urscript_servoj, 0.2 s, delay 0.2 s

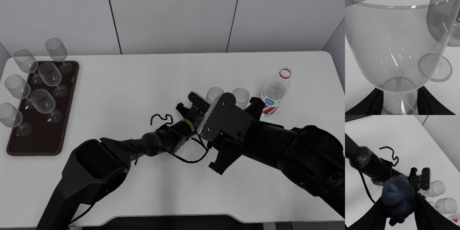R joints 47 71 -75 -7 57 -12, 242 -76 353, 54 43 -72, 79 -56 26, 27. L joints -44 138 -86 -5 -17 5, 443 -113 33, 62 -58 -53, -68 -73 -1, 35. Camera -4 1 866, 47 0 -88, 0 -100 0
servoj([0.8175, 1.2349, -1.3096, -0.1298, 1.0016, -0.2102]) # right
rq_move(185) # right
servoj([-0.7742, 2.4164, -1.4964, -0.0810, -0.2962, 0.0914]) # left
rq_move(165) # left

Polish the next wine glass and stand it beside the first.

rq_move(255) # right
servoj([-0.7388, 2.1844, -1.0736, -0.0475, -0.4891, 0.0508]) # left
rq_move(164) # left
